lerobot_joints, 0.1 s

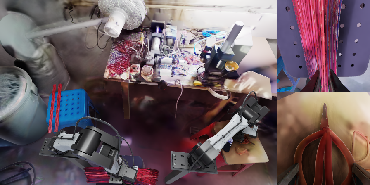R joints -48 170 101 -6 33 58, 252 -721 -248, -26 -52 -81, -93 35 8, 71. L joints -104 135 46 -1 0 -16, -62 50 -175, 0 1 -100, -100 -4 0, 13. Camera -192 -46 838, 55 3 -83, 10 -99 3
{"right_j1.pos": -47.8, "right_j2.pos": 170.3, "right_j3.pos": 100.6, "right_j4.pos": -6.3, "right_j5.pos": 32.9, "right_j6.pos": 57.7, "right_grip.pos": 73, "left_j1.pos": -103.7, "left_j2.pos": 135.1, "left_j3.pos": 45.5, "left_j4.pos": -0.9, "left_j5.pos": -0.1, "left_j6.pos": -15.7, "left_grip.pos": 14}

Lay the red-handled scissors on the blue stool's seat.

{"right_j1.pos": -47.4, "right_j2.pos": 167.2, "right_j3.pos": 101.5, "right_j4.pos": -5.3, "right_j5.pos": 34.6, "right_j6.pos": 57.6, "right_grip.pos": 31, "left_j1.pos": -103.7, "left_j2.pos": 135.1, "left_j3.pos": 45.5, "left_j4.pos": -0.9, "left_j5.pos": -0.1, "left_j6.pos": -15.7, "left_grip.pos": 13}
